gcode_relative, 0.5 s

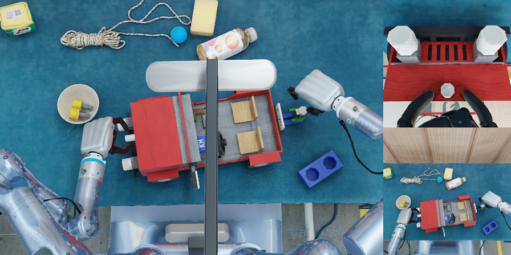R 422 -282 129, -30 34 -89, 70 71 3, 35, tips -32 97 114, -52 124 135, -53 87 95, -55 85 65, -70 83 53. L 327 184 130, 13 -78 -62, 99 16 0, 37, tips 23 98 119, 45 124 139, 38 76 82, 48 75 63, 62 70 51. Camera 49 14 1346, 25 0 -97, 0 -100 0

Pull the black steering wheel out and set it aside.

T1 G91 G1 X-32.0 Y60.6 Z10.3 A6.0 B4.4 C-9.0 S60.8
T1 M100 (thumb) -3.4 -4.0 6.5
T1 M100 (index) -0.6 9.7 1.9
T2 G91 G1 X1.2 Y-4.0 Z-5.4 A0.0 B-0.2 C0.0 S0.0
T2 M100 (thumb) -3.4 3.7 -7.9
T2 M100 (index) -1.3 -12.6 -3.9
